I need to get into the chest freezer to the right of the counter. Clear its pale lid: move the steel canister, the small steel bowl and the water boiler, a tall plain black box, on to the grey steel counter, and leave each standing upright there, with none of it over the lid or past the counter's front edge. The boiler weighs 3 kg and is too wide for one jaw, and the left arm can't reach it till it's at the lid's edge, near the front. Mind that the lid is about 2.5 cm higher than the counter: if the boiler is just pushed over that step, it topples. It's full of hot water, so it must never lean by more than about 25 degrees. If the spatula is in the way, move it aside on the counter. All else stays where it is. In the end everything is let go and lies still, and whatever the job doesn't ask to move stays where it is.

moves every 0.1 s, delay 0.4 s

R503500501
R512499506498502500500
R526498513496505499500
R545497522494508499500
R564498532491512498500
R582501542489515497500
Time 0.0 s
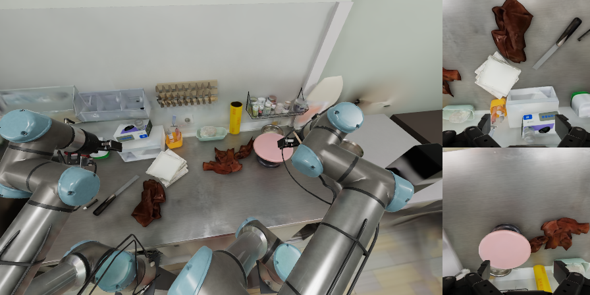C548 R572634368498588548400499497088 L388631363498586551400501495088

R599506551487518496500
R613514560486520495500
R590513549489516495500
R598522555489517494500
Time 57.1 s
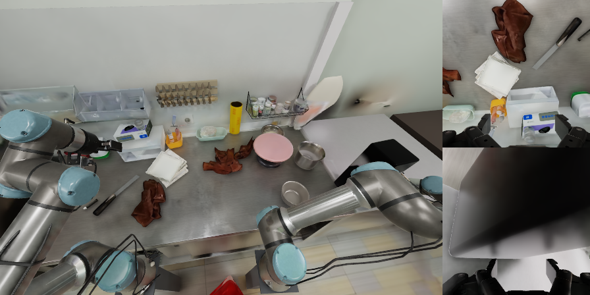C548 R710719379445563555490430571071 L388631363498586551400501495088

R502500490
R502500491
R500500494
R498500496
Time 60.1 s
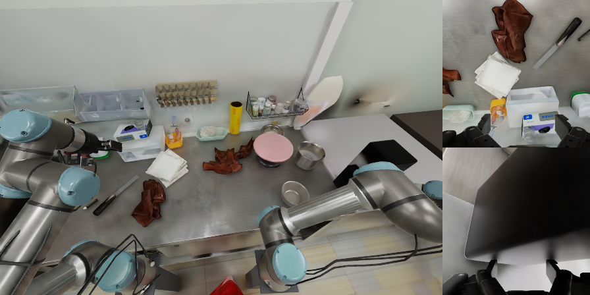C548 R707719373445563555490430571071 L388631363498586551400501495088

L512493511501502499500
L526485524501504497500
L544476541502507494500
L566467557503510492500
L588460573504514489500
L575467560504511491500
L594464569504514490500
L615462577504516488500
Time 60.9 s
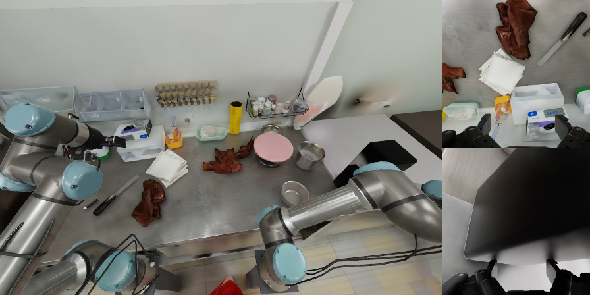C548 R707719373445563555491430571071 L393628368501586552400503497088

L597470562503513490500
L623469571503516488500
L594478551503512491500
L625477560503516488500
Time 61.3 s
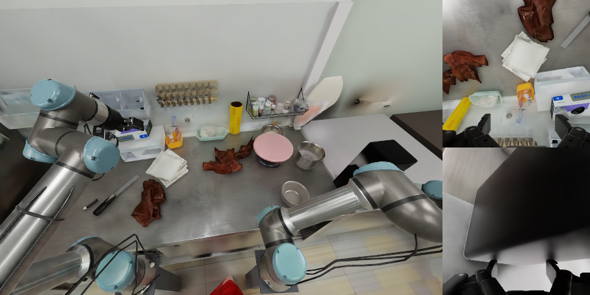C548 R707719373445563555491430571071 L412619384514583554401511508088

L597483545502513491500
L633484552502517488500
L605489539502513491500
L643491544502518487500
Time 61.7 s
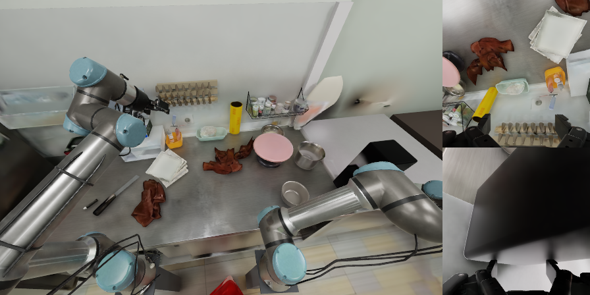C548 R707719373445563555490430571071 L438612401527580554404519520088

L613495532502514490500
L652499533501518487500
L619501523501514490500
L657508519501519487500
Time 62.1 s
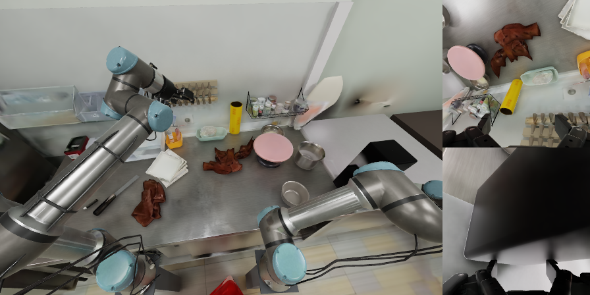C548 R707719373445563555490430571071 L465608414541576551409527532088

L622508512501515490500
L658517504500520488500
L622515500500515491500
L657526489500520488500
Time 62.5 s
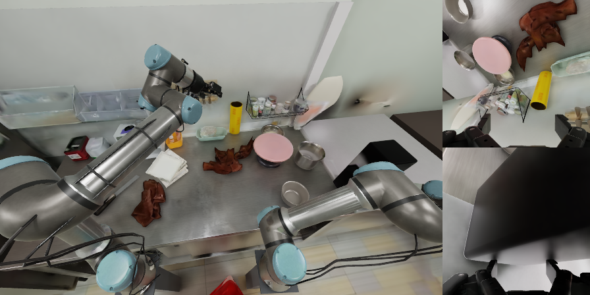C548 R707719373445563555490430571071 L496607423554571546417534545088

L621522489500515491500
L652535475499520488500
L616529477499515491500
L643542460499520489500
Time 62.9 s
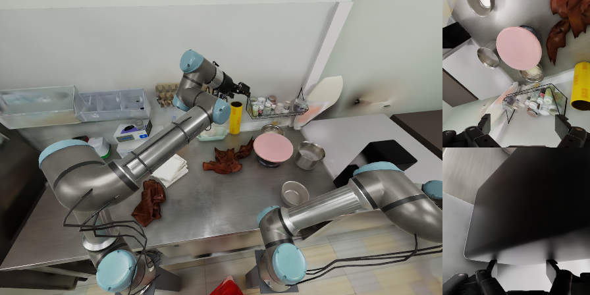C548 R707719373445563555490430571071 L529610427566565538428541556088

L609534466499515491500
L632547448499519489500
L600538458499515492500
L619551439498518490500
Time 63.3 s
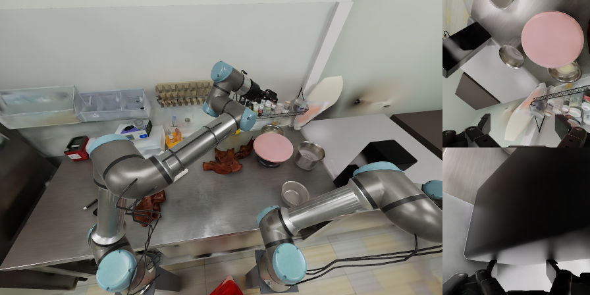C548 R707719373445563555490430571071 L562617424576559527441547566088

L589540451499514492500
L604553432498518491500
L578541446499514493500
L589553429498517492500
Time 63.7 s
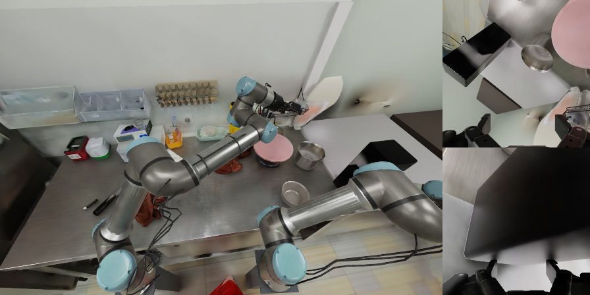C548 R707719373445563555490430571071 L591627415584552515455551573088

L592562416498518491500
L573551430498515493500
L572556421498516492500
L564556420498516493500
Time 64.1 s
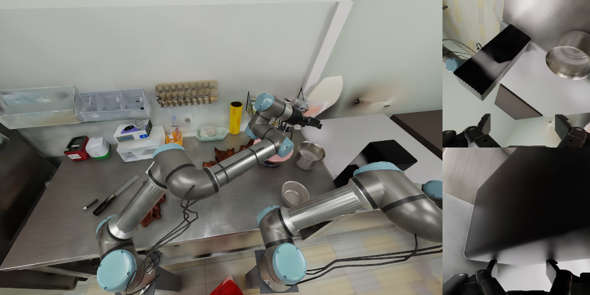C548 R707719373445563555490430571071 L615638402589546503468555577088

L558555420498515493500
L549550427498513494500
L535539443499510495500
L522526462499507497500
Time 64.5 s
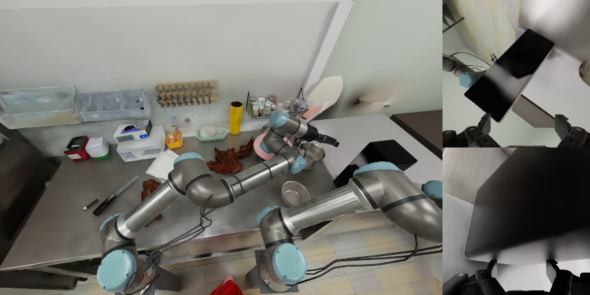C548 R707719373445563555490430571071 L635651385591540491483558580088

L513516478500504498500
L507509488
L503505494
L502503497
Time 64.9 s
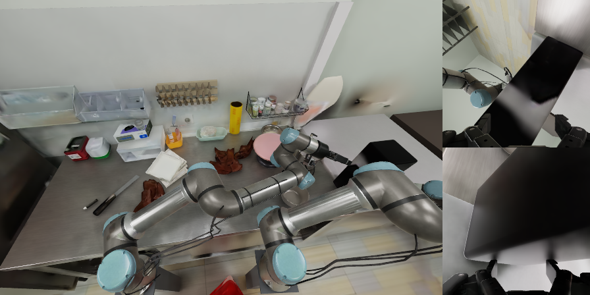C548 R707719373445563555490430571071 L647662368591535480495559580088

L501502498
L501502499
hold
hold
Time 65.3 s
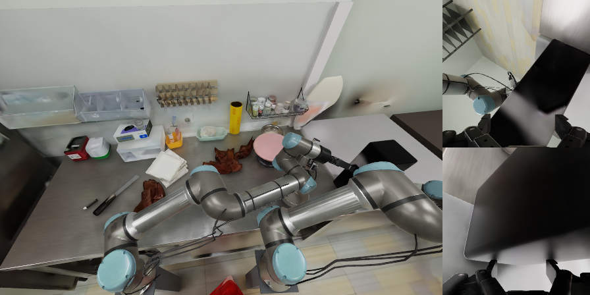C548 R707719373445563555490430571071 L650665365591534478497559581088

hold
hold
hold
R501504501501500500482 L502500501500500500487
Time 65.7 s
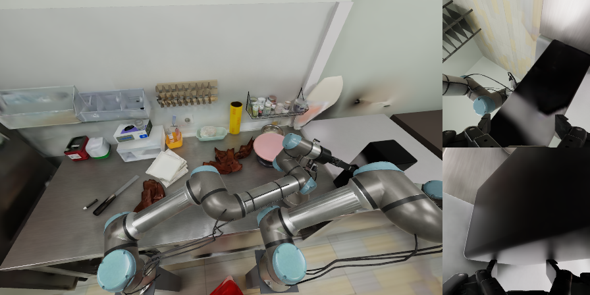C548 R707719373445563555490430571071 L650666364591534478498559581088

R503508502501500500482 L504500501500500500487
R502510502501500500465 L506500501500500500474
R501512501500500500465 L508500501500500500474
R495508500500500500481 L509500501500500500479
R490505500500500500483 L509500501500500500487
